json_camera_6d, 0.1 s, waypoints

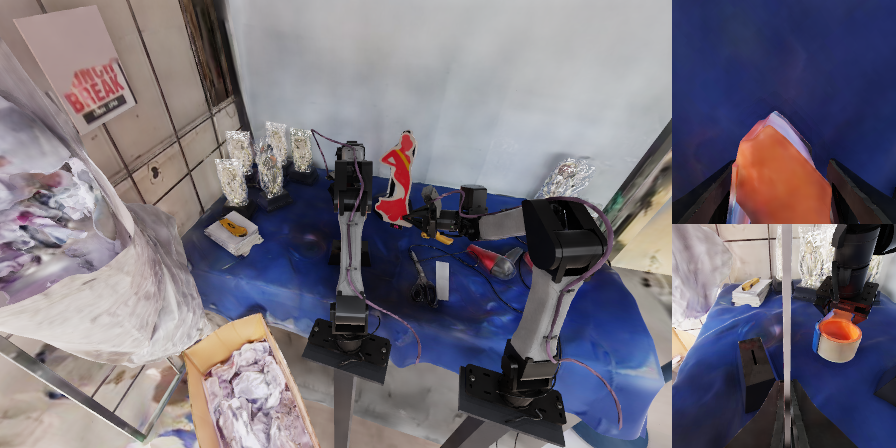R 211 -20 902, -90 -9 42, 39 -60 70, 3. L 23 -85 1142, -16 56 81, 83 -36 42, 55. Camera 765, 0 -75 -66
{"right": {"position": [0.211, -0.020, 0.902], "rotation": [-0.196, -0.792, -0.578, 0.385, -0.604, 0.697], "gripper": 0.003}, "left": {"position": [0.023, -0.085, 1.142], "rotation": [-0.525, -0.747, 0.407, 0.835, -0.360, 0.416], "gripper": 0.055}}

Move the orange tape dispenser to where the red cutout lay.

{"right": {"position": [0.211, -0.021, 0.902], "rotation": [-0.198, -0.788, -0.583, 0.386, -0.610, 0.692], "gripper": 0.000}, "left": {"position": [0.031, -0.065, 1.167], "rotation": [-0.554, -0.748, 0.365, 0.809, -0.380, 0.448], "gripper": 0.014}}
